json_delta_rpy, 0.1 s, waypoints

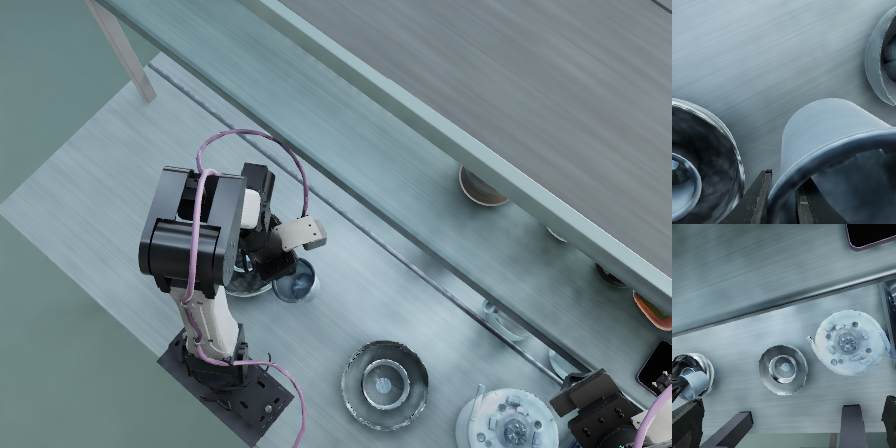R 251 -212 534, 40 22 -89, -20 -93 -31, 90. L 203 256 194, 10 -34 -94, -40 -88 27, 11. Camera 44 13 1305, 24 20 -95, 64 -77 0

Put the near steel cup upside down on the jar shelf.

{"right": {"position": {"x": -7.3, "y": 12.1, "z": -6.0}, "rotation": {"roll": 7.1, "pitch": 1.5, "yaw": -3.7}}, "left": {"position": {"x": 10.0, "y": -43.6, "z": 20.0}, "rotation": {"roll": -4.9, "pitch": -2.9, "yaw": 2.4}, "grip": 0.00}}
